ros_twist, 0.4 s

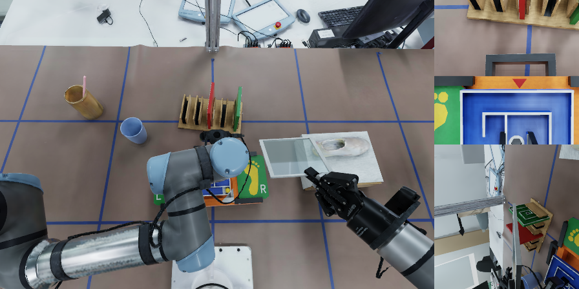R 298 -229 337, 75 53 -39, -45 -2 -89, 6. L 351 3 120, 12 13 -98, 6 -99 -13, 29. Camera 191 -3 820, 35 -2 -94, -2 -100 2

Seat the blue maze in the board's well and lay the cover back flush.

right_twist: {linear: {x: 0.000, y: 0.000, z: 0.000}, angular: {x: 0.00, y: 0.00, z: 0.00}}
right_gripper: {position: 0.000}
left_twist: {linear: {x: 0.001, y: -0.003, z: -0.039}, angular: {x: -0.15, y: 0.07, z: 0.00}}
left_gripper: {position: 0.000}
